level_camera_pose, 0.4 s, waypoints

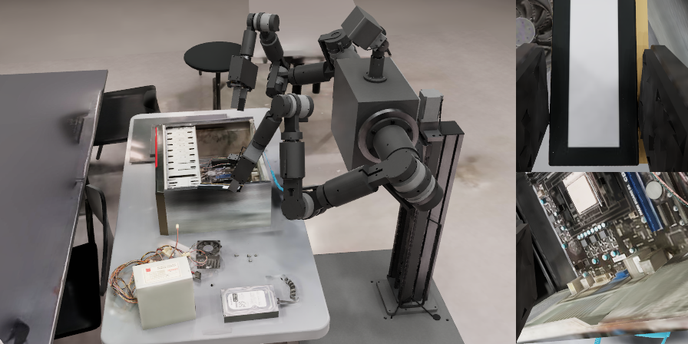R -70 1008 1882, -17 81 -56, 32 58 75, 50. L -65 1012 1418, -41 91 12, 29 1 96, 26. Camera 1252, 0 56 83, 100 0 0
R482752721483581444532558575050 L484753604459591512529501596026

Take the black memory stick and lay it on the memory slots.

R483752690492579439585537537051 L487752620480592533588501548015
